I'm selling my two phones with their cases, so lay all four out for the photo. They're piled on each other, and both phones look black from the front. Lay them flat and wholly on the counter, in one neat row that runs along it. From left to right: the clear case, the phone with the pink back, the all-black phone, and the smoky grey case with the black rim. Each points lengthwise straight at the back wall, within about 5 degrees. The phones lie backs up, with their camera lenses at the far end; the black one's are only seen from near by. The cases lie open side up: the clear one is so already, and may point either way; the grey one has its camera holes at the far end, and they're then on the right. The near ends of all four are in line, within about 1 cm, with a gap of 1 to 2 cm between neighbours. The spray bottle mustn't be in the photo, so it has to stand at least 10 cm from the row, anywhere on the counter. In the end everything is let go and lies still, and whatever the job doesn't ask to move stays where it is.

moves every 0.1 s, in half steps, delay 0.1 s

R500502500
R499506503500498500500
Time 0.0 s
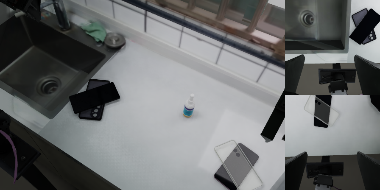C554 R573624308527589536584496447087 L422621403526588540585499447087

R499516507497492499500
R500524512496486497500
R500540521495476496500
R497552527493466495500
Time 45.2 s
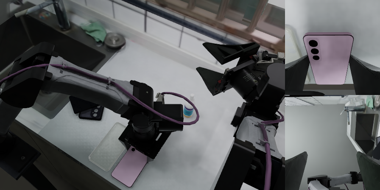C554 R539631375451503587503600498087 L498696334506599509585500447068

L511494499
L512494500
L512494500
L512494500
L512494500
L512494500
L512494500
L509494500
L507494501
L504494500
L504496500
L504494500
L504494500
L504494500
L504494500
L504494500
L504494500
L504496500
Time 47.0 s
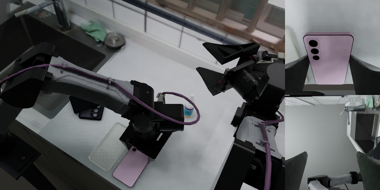C554 R539631375451503587503600498087 L499695334507599509585499447068

L502496499
hold
hold
L500498500500502500514
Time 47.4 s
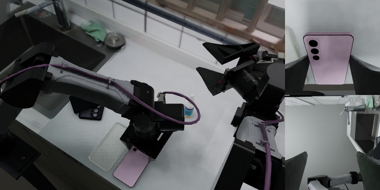C554 R539631375451503587503600498087 L499695334507599509585499447068

L500498500500502500512
L500498500500502500511
hold
L496502500
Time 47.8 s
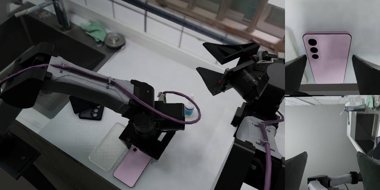C554 R539631375451503587503600498087 L500695334508599509585498447080

L496502500
L496488500
L496472500499500498500
L497460499499500494500
L500452500500500491500
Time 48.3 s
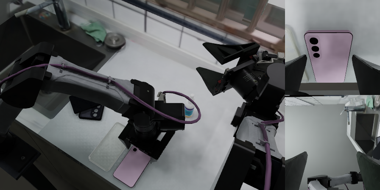C554 R539631375451503587503600498087 L499694334507599509585499447080

L497432504499502487500
L497416506499502482500
L483416523501508481507
L467426539503512485507
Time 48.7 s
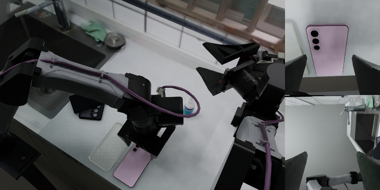C554 R539631375451503587503600498087 L500687334513599509585494447081

L444452556505516493500
L437474571505518497500
L436484570505520502500
L435488568505524502500
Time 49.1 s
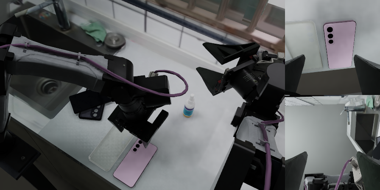C554 R539631375451503587503600498087 L494679342519598510581491442086

L435490565507526501500
L431490570507526501500
L446490551504522500500
L444492551503524501500
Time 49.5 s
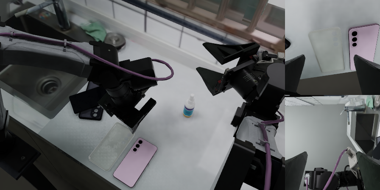C554 R539631375451503587503600498087 L485678353519597513575494434086

L440494553503524501500
L430494564504526503500
L446492548503522501500
L447490545504524500500
